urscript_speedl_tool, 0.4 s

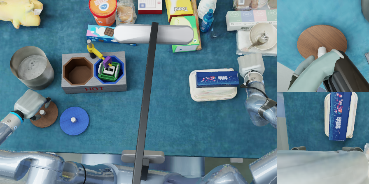R 387 1171 420, 1 98 -20, -5 21 98, 88, tips -20 81 137, -27 156 136, -31 81 85, -49 78 81, -63 79 64. L -378 1318 334, 30 94 -18, 54 -1 84, 36, tips 17 96 121, 36 128 136, 29 80 71, 47 78 67, 63 84 55. Camera 1356, 0 95 30, 100 0 0

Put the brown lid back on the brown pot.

speedl(in_tool([0.000, 0.000, 0.000, 0.00, 0.00, 0.00]), a=5) # right
rq_move(4) # right
set_thumb([0.000, 0.000, 0.000]) # right
set_index([0.000, 0.000, 0.000]) # right
set_middle([0.000, 0.000, 0.000]) # right
set_ring([0.000, 0.000, 0.000]) # right
set_little([0.000, 0.000, 0.000]) # right
speedl(in_tool([0.009, 0.000, 0.020, 0.00, 0.00, 0.00]), a=5) # left
rq_move(141) # left
set_thumb([0.000, 0.000, 0.000]) # left
set_index([0.000, 0.000, 0.000]) # left
set_middle([0.000, 0.000, 0.000]) # left
set_ring([0.000, 0.000, 0.000]) # left
set_little([0.000, 0.000, 0.000]) # left
